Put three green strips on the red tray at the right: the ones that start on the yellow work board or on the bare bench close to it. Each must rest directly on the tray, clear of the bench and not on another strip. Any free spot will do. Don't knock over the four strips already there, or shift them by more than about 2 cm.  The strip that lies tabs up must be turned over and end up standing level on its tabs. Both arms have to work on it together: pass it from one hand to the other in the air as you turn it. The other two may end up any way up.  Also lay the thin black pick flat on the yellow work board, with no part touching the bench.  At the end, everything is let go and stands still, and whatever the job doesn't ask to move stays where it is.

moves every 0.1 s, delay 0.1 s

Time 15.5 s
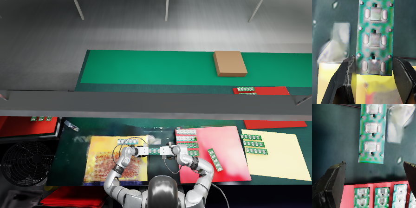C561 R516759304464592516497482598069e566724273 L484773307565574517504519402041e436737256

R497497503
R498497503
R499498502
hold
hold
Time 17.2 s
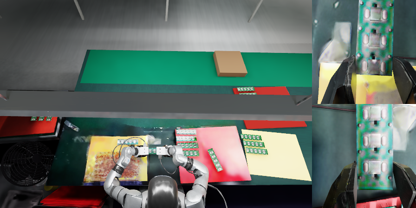C561 R511770307462591519502481598041e561731271 L484773307565574518505519402041e436737256

R500502498500500500490
R500502498500500500490
L500500500500500500514
L500500500500500500509
L500500500500500500506
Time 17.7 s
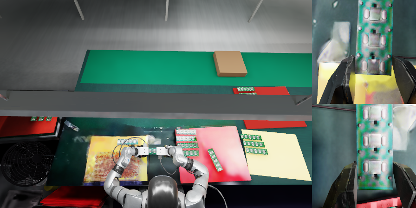C561 R511771306462591519502480598041e561732271 L484774307565574517504519402049e436737256

hold
hold
hold
L500500501500500500512
L500500501500500500512
L500500500500500500508
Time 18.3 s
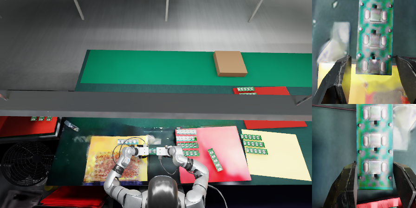C561 R511771306462591519502480598041e561732271 L484773307565574517504519402059e436737256

hold
hold
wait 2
R527499493497499501490 L490492498501499501500
R554500486494498502490 L480483497502499502500
R570498481493497504490 L472481500508496506496
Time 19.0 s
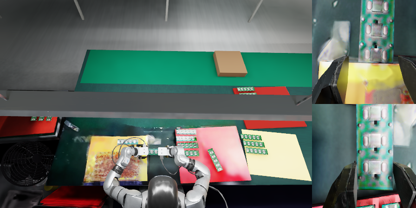C561 R522772304464592516503484599041e567730266 L481772306564575518505520402060e434735254

R563494479493495506490 L471485504514493509500
R563493481494495507490 L468493509521490515492
R566494483494496507490 L465498514526488519494
R567498484495497507490 L463504517529487522491
R567501485495497506490 L461508518530486522493
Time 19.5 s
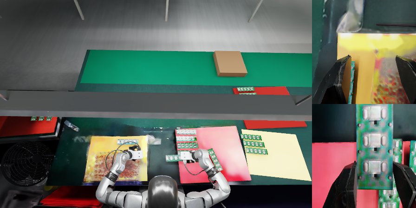C561 R552772294458591503499496600041e583724250 L467771308543577547511547412051e429731245

R559511487496498505490 L460512518531486523490
R553519489497499503490 L460516516530486523492
R537525491 L461519514529487524490
R526528492 L458521513528486525493
R515519493 L472514507517492518495
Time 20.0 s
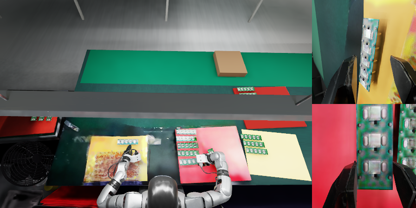C561 R571780290453588498496500600041e583725248 L451779316506555583506583445038e431736237

R509509495 L485507501507497510500
R506502497 L495500500502500504500e502503497
R504501498 L498500499e502503497
R503501498 L498500499
R503501498 L498501499
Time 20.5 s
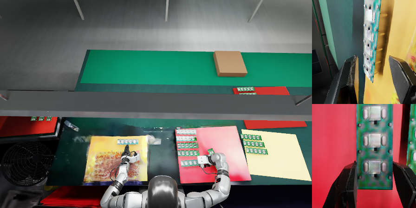C561 R573782289454589497496501600041e582726249 L448780317500550587501587450037e434739236

R502500498 L498501499
R502500498 L499501499
hold
hold
hold
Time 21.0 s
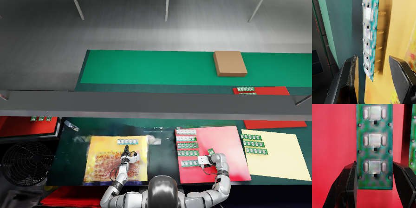C561 R573782288454589497496501600041e582726249 L447781316500550587500587450037e434740237

hold
R500506500 L500507509500501500500
R500512500 L500515518
R501513500 L500517523500502500500
R501511500 L500516520
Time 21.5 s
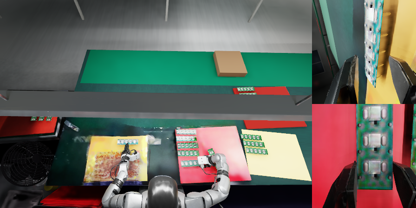C561 R573785288453588498497501600041e581727250 L447783322500549587500587451037e436741240

R501507499499500500506 L500510519
R500504500 L501506519
R499502500500499500516 L501504513499501500493
R499501499500499500516 L501504506499501500493
R499501499500499500510e502495501 L501501502499501499479
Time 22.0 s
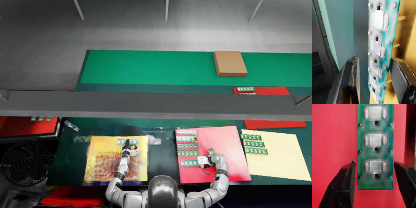C561 R573786289453588498498501600055e581727251 L447786328501550587498587450032e438743247

R500500499e502494502 L502498502500500499482
R503485500 L502496502500500499476
R505471502 L501494503501500499484
R494463507502503502500 L501493501500500499495
R480464512504505505500 L500490499
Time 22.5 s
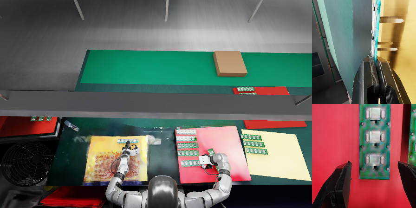C561 R575779289454589498498501600056e583723249 L448786328501550587499587450003e438742246

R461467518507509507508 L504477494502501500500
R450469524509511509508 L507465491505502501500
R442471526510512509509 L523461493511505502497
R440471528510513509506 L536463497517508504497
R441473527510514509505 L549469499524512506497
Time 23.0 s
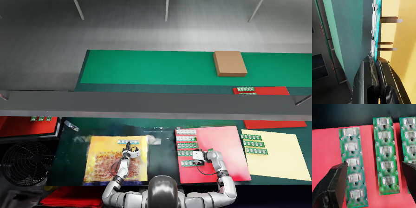C561 R555767298446582516513490599068e585719247 L453775325505542590494591458003e436742242

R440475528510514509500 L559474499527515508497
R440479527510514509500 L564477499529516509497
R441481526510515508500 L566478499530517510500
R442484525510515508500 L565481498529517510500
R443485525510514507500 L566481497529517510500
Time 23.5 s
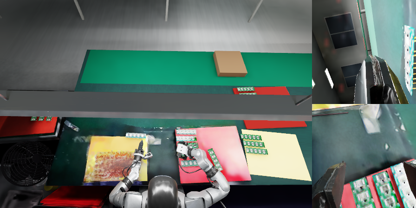C561 R527757311440569540536478591070e581724254 L480765325524503597479598502000e443748243

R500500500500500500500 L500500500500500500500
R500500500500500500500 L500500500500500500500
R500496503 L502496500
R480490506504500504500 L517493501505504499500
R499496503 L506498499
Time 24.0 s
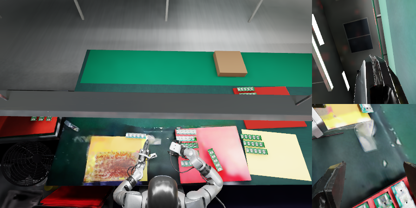C561 R521757312440567543540478589070e577728258 L484763325527496596477597510000e447750245

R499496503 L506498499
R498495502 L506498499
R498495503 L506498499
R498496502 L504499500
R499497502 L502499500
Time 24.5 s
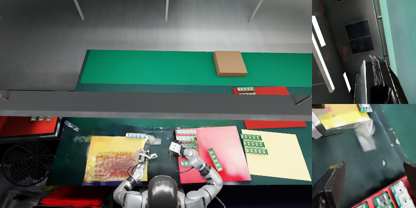C561 R521756313440567544540477589070e577728258 L485763325528495596477597512000e447750245

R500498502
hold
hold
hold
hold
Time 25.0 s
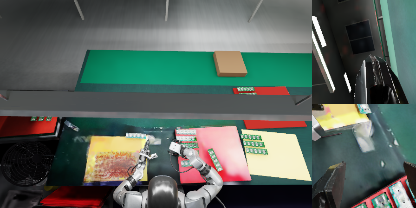C561 R521756313440566545540477589070e577728259 L485763325529495596477597512000e446750245

L485504503489495497514
L470509505477490494512
L460516507470486492521
L458524507469485491514
L456537507468485491520
L456544508468485491514
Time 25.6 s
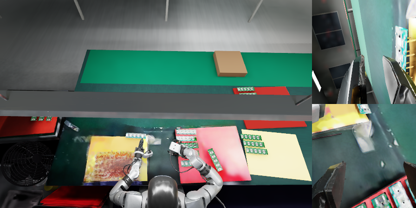C561 R521756313440566545540477589070e577728259 L470772327513533594487594469027e442747246

L470531506479490494508
L484515502490494497500
L493503500498498499500
L495499501
L495499501
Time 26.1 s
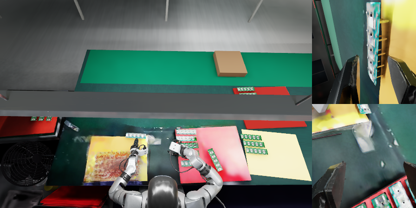C561 R521756313440566545540477589070e577728259 L464780328508549587495587452034e441746248

L495499501
L496500500
L498500500
hold
hold
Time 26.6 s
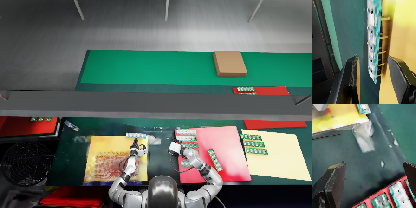C561 R521756313440566545540477589070e577728259 L463779329507548587496587452034e442746249

hold
L497509508499500500500
L495518516
L496520521498501500500
L500518520
L502511519
L503507518
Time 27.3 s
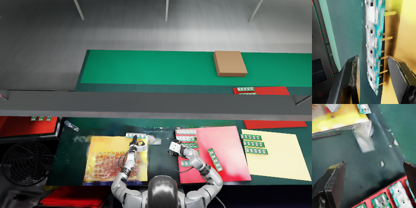C561 R521756313440566545540477589070e577728259 L461785337506549587495587451034e445746255

L503504512499501500495
L503503507499501500495
L504501503499501499480
L505498502500501499483
L505496501500501499476
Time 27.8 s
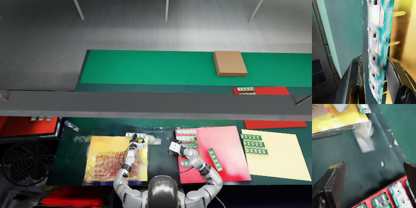C561 R521756313440566545540477589070e577728259 L460786340506550586495586450016e447745258

L505495501500501499483
L504492500500500500495
L502490499
L504478494502501500500
L506467489504502501500
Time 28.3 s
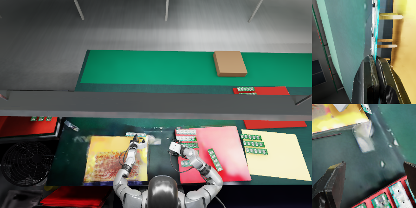C561 R521756313440566545540477589070e577728259 L461783339507551586495586449003e445745257

L518463487511505502497
L529464488517508503497
L539469488524511505497
L546472488528513507497
L551475487530514508497
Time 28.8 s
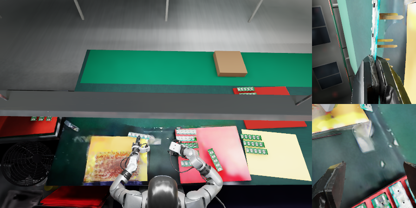C561 R521756313440566545540477589070e577728259 L472771333515529594486595473003e444746251

L551477486530515508497
L551479484530515508497
L551481483529515509497
R494498503501503501500 L552481482530514509497
R488496507502505501500 L552481482530515509497
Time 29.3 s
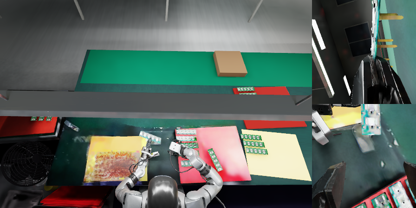C561 R520756314440566545541476588070e576729259 L493762327534489593475594521003e451751249

R491497505502504500500 L535487487520510506497
R497499501 L519495492509506503497
R500502498 L508497496503502501497
R500502498 L507497497
R499502498 L507497497
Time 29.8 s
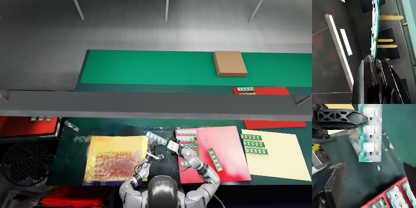C561 R518755315442565549544474586070e574730261 L500759324542476587472588538003e455753251

R499502498 L507498497
L506498498
L503498499
L502498500
hold
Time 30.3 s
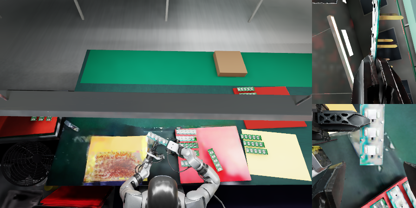C561 R518755315442565549544474586070e573730261 L502759324543475587472588539003e455753251

hold
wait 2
R492510507499501501500
R483521515
R479526520499501501500
R481527521
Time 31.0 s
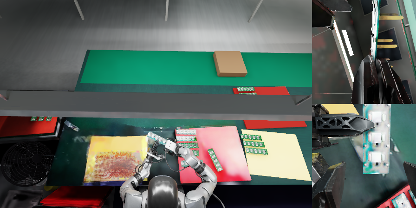C561 R513760318440565548545477587070e570732263 L502758324543475587472588539003e456753251

R489518514500501500488
R496510509501501499488
R500502504501500499465
R498500502501500500471
R498498501501499500485
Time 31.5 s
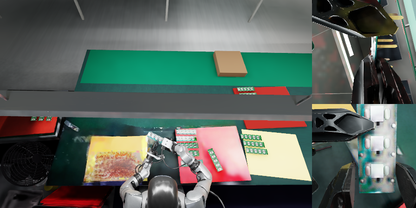C561 R511765322442565549546476585041e566734265 L502758324543475587472588539003e456753251

R497499499500499501490
R497499499500499501490
R497499500500499501490
R497499499 L500501500500500500521
R497499499 L500500500500500500521
L500501500500500500515
R501499501
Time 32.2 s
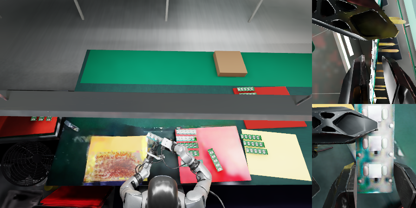C561 R510765322441565548545478586041e565734266 L502758324543475587473588539022e455753251

hold
hold
hold
L492505484497501502500
L485510469495502504500
R523502483497495496490 L486510466490506509500
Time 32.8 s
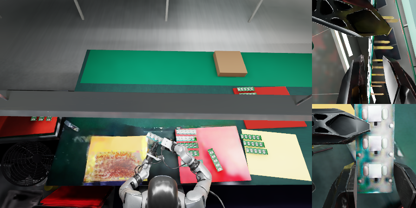C561 R510765322441565548545477586041e568733263 L499761319544479587470588536022e451751249

R546505466493490492490 L492507473485508513500
R557506453491487490490 L497505480480511518500
R551503449490485492490 L500506483476511520500
R551502450490485492490 L500508485474512522500
R553502451490485493490 L500508486473511521500
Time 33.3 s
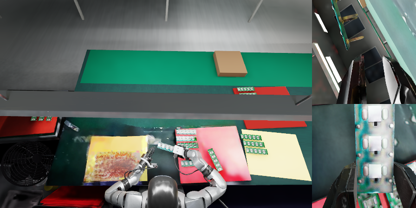C561 R535768303447579530527483595041e581723252 L494764311556518581448584517022e436740247

R554503452491485493490 L498511485472511522500
R555502454491486492490e513470467 L497512485472511522500
R557506457492487492490e507475473 L495517485472511523505
R559509459493487491490 L493521484471510523505
R553517466495489492490 L491525484471510524500
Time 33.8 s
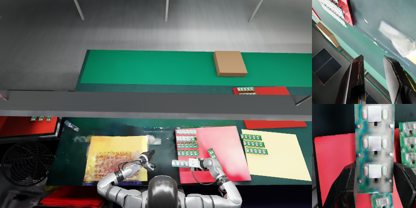C561 R560772281453588506506496600041e588712238 L494768306554565554423564500025e432727257

R546524470495492493490 L487529484471509525500
R532528479496496495490 L487530483471510525500
R523531482496498497490 L486529484471509525500
R514527488497500498490 L485528485471509525500
R511523491497501498490 L485526485471508525500
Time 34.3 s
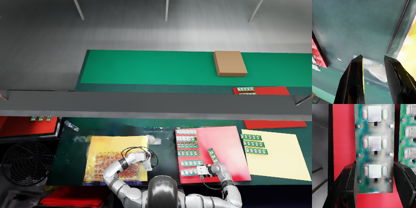C561 R571782274457590500496498600041e588714235 L491779301528595515404529497025e440725270

R508516493497501498490 L484525486472508526500
R507513493497501498490 L484523487472508526500
R506508493497502498506 L486514493482504517500
R506505493497502498500 L487506498491499508500
R506503494498502499500 L492500501498497502500
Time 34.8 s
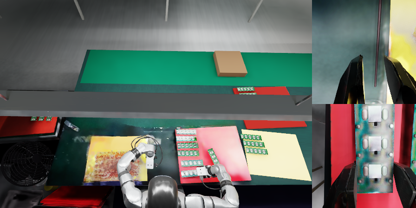C561 R571786273458591499496499600041e587718236 L487787296498598482400499505025e454727280

R505503494 L497498502
R505503494498502499500 L498498502
R506503494497502499516 L499498502
R505502495498501499516 L500498502
R504500497498501499510 L500498502
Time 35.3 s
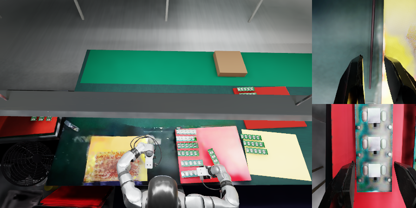C561 R572787272459591498497500600055e587717236 L486787296498598482400499503025e454726280

R501499499 L500498502
R505484499 L500499502
R507470500
R509458504
R506455508502500503500
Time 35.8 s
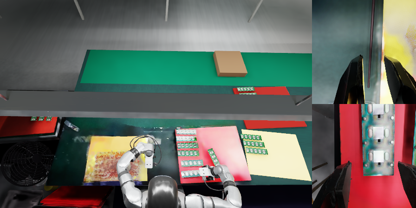C561 R576778271461592496497503600056e588711235 L486787296498598482400499502025e454726280

R508452510502500503500
R509450512502500503500
R505467510e499486500
R502484507
R499495504
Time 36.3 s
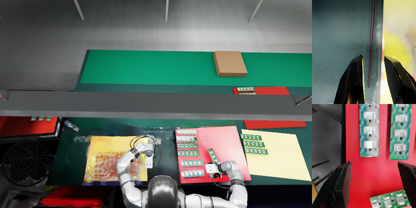C561 R579763274459591497496502600056e588701236 L486787296498598482400499502025e454726280

R500497503
R500499502
R500498503
R500499502
hold
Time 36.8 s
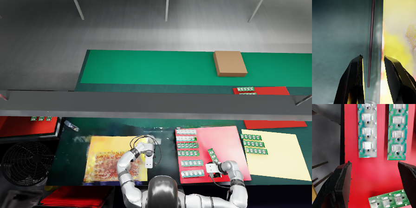C561 R579762274459591497496501600056e588701236 L486787296498598482400499502025e454726280

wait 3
L501502499500501500500
L502505499
L502505499
L501507499499502500492
L500508497499502500492
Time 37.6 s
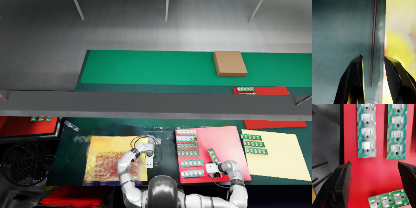C561 R579762275459591498497501600056e588701236 L487788297499598483400499504023e455727280

L499508497499502500495
L499508497
L499509497
L499508497
L499508497
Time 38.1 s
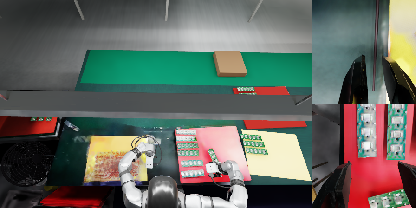C561 R579762275459591498497501600056e588701236 L488790297499598483400500505019e456728280

L499509497
L498508496
L498508496
L498509496
L498508497
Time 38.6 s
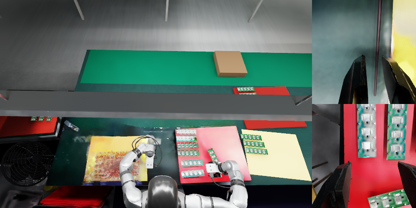C561 R579762275459591498497501600056e588701236 L488792297499599483400500505019e457729280

L498509497
L500500500500500500500
L500500500
hold
L499501498
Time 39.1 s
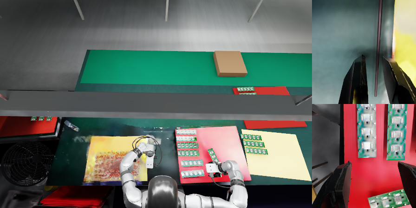C561 R579762275459591498497501600056e588701236 L488793297499599483400500506019e458729280

L499501498499500500495
L499501498499500500495
L499501498499500500482
L499501499499500500484
L499501499500500500495
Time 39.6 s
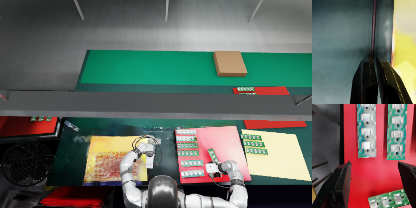C561 R579762275458591498497501600056e588701236 L488793297499599483400500506003e458729280

hold
hold
hold
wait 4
L490490499
L480480499
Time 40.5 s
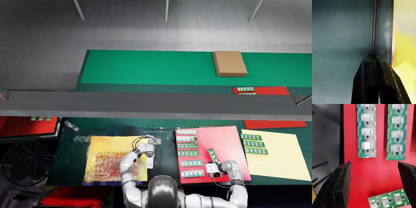C561 R579762275458591498497501600056e588701236 L486792297498599484400499506003e455728280

L466477498
L458480498
L453488499500502497497
L454495498499503497497
L461504499
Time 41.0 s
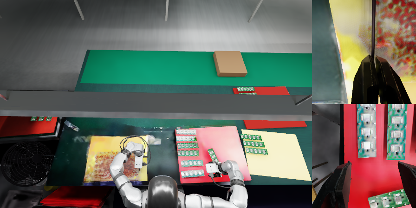C561 R579762275458591498497501600056e588701236 L466786296499598483400500505003e445723276

L468508500
L479512500
L485512501
L493508502501499500517
L498503502501500500517
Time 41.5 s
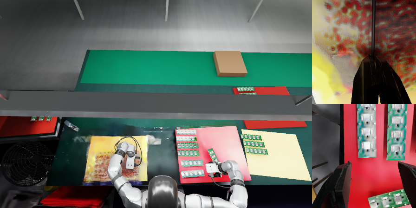C561 R579762275458591498497501600056e588701236 L457791296500598482400501507007e443723274

L499500501501500501512
L497500500
L497500500
L497500500
L498501500
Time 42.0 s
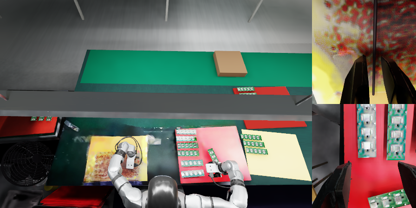C561 R579762275458591498497501600056e588701236 L457791297500599483400501507017e442722274

L492482500499495500512
L486463500499492500512
L477449500500483497517
L469446500500477496512
L479465499500483497507
